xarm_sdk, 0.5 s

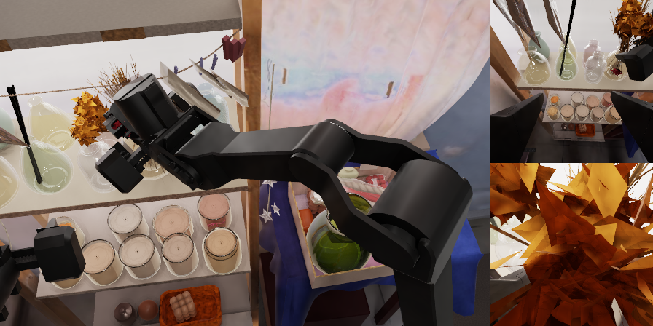R 412 119 108, 74 39 -55, 59 -77 24, 73. L 225 270 149, 86 4 -51, 6 -100 1, 86. Camera -51 -2 649, 57 -5 -82, -12 -99 -2
right.set_servo_cartesian([412.2, 119.3, 107.9, 156.2, -53.1, 57.0])
right.set_gripper_position(717)
left.set_servo_cartesian([224.8, 269.9, 149.1, 179.0, -59.3, 4.1])
left.set_gripper_position(848)

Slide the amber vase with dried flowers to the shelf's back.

right.set_servo_cartesian([419.5, 123.9, 104.9, 156.0, -53.2, 57.3])
right.set_gripper_position(718)
left.set_servo_cartesian([224.8, 270.0, 148.9, 179.0, -59.3, 4.2])
